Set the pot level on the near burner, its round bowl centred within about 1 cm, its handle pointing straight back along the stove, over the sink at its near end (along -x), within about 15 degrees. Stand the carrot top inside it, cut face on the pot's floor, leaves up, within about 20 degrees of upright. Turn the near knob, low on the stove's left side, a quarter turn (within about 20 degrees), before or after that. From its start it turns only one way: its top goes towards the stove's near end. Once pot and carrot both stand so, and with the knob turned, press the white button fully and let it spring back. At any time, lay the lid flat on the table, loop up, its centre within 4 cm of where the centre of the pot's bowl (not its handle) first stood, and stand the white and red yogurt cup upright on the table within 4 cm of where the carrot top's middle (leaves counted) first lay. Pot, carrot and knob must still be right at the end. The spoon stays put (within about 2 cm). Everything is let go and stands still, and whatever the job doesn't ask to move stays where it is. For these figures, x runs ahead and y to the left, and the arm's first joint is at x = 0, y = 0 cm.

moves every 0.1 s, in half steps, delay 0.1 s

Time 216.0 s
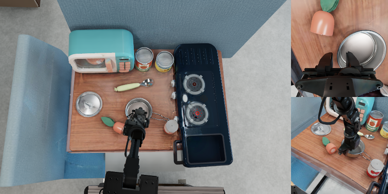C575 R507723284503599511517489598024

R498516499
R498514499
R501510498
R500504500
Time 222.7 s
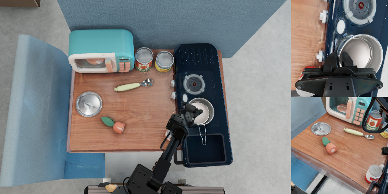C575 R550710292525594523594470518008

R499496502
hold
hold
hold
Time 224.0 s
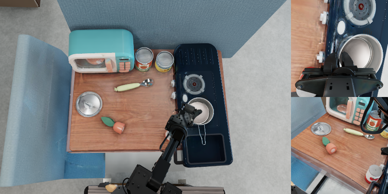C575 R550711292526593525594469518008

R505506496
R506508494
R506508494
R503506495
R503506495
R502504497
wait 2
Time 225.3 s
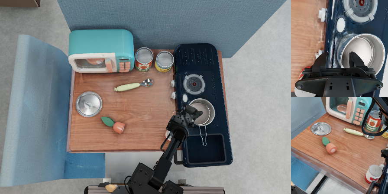C575 R550712291526594523594470516048

R499494502
R499496502
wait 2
R501470505503500499500
R505444508505500499500
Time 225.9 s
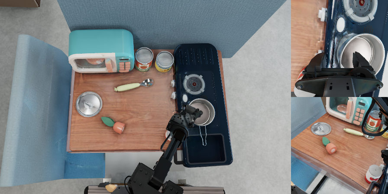C575 R550712290526594522594470517051

R493440508500496496500
R480448506495492492500
R457480498484488492500
R439500493474482489500
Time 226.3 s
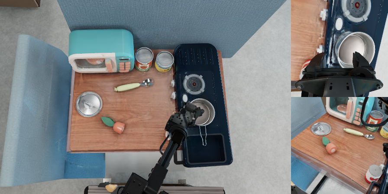C575 R548703289529594518592468522051

R432508492472478488500
R432508492472478488500
R433512490469480489500
R433518490469478489500
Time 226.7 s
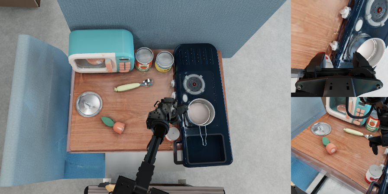C575 R535704288536593503584466542051

R433514495469478489500
R434510497472480488500
R436508498473478486500
R436510494472478488500
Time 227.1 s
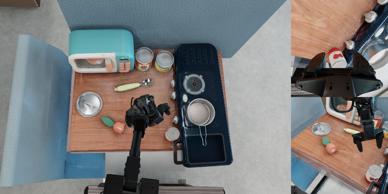C575 R523706285545589489574470560051

R433510495472480488500
R433510495472480488500
R433510495471476487500
R435510496469474489500
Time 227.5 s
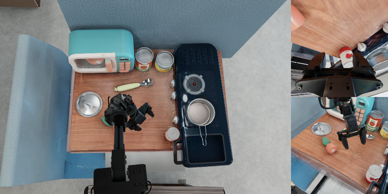C575 R510708283555580477563478575051

R433512495469478489500
R435512491471482490500
R456510495481486496500
R463508499486488496500
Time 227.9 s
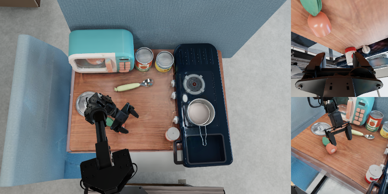C575 R499710281565571472551487585051

R463504496483488494500
R463508496483488494500
R467508496488490497500
R477510495489494498500
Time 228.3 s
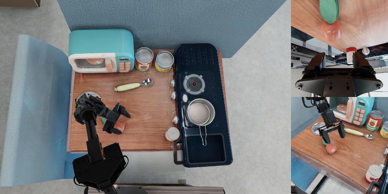C575 R494711281570565470545494589051

R483512497492496498500
R485514498494496499500
R485514498494496499500
R485512498493496500500
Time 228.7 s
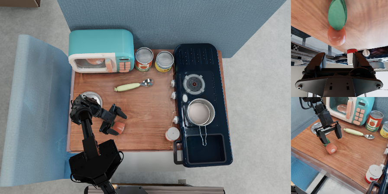C575 R492713280572562469543496590051

R486512496493496500500
R489508498
R493504500
R496502500
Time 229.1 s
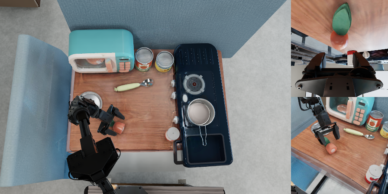C575 R491714280573561468541498591051

R496502500
R496502500
R496502500
hold
hold
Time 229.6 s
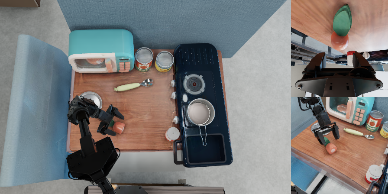C575 R490714280572561468541499591051

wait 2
R505510503503500499500
R511522504505502496500
R510528503
R509528501
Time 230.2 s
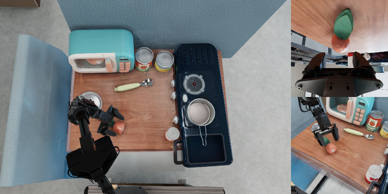C575 R490717280573560467541500591051

R506522501
R505520503
R506518501
R506516501
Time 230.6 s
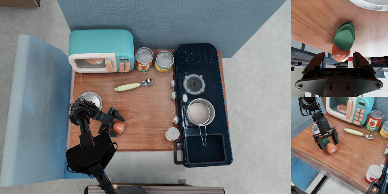C575 R490721279573560467541501591051

R505516503
R505514503
R505508503
R505504503
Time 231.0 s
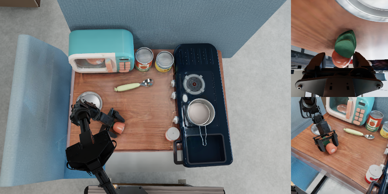C575 R490724279573560467541501591051

R505502503
R505500503
R505502503
R504502505
R505500503
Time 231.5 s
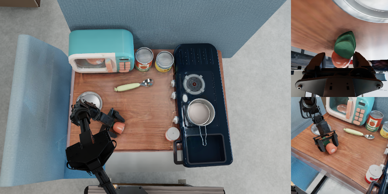C575 R491724279573560467541500591051

hold
hold
hold
hold
R500500500500500500460
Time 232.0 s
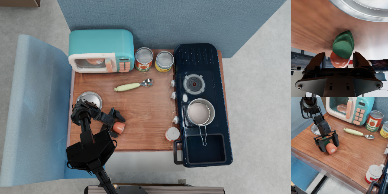C575 R491724280573561467541499591051

R500500500500500500460
R500500500500500500464
R500500500500500500464
R500500500500500500464
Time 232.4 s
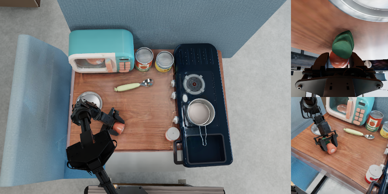C575 R491724280573561467541499591037

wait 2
R500480496497500501490
R499458490495500501490
R506442494503502514490
R512430503513502524490
R531440502517504529490
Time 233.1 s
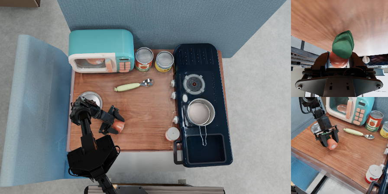C575 R492714281568567471541498591037

R540456503519506535490
R547468503519506535490
R553476504520508533490
R558484505518508532490
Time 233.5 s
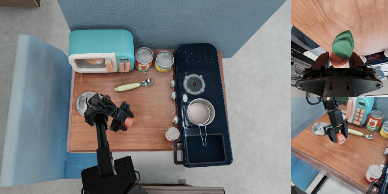C575 R501708283549585480544496590037

R562486505518506532490
R565490504518508532490
R567492505518508532490
R568490511521508531490
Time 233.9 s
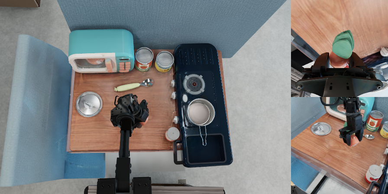C575 R514706286527596491547495588037

R568486515521508531490
R569492514521508531490
R569498509518508532490
R569496509518508532490
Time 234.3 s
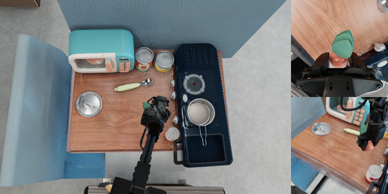C575 R526705288503600504551495586037

R569496509517508534490
R569496509518508532490
R569496509518508532490
R568494508518506532490
